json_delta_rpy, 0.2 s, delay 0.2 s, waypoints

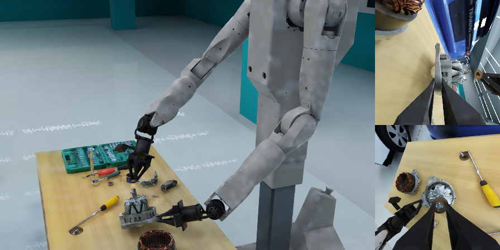R 665 59 175, 40 50 -77, 36 -85 -37, 23. L 608 189 59, 88 -41 -23, 6 -40 92, 14. Base. Camera 965 1520 926, -31 -89 -34, -94 33 0

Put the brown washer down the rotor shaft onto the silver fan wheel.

{"right": {"position": {"x": 0.2, "y": -0.7, "z": -5.2}, "rotation": {"roll": 0.1, "pitch": 0.3, "yaw": -0.1}, "grip": 0.00}, "left": {"position": {"x": 0.6, "y": -0.6, "z": 2.0}, "rotation": {"roll": -0.6, "pitch": 0.1, "yaw": -0.5}, "grip": 0.00}}
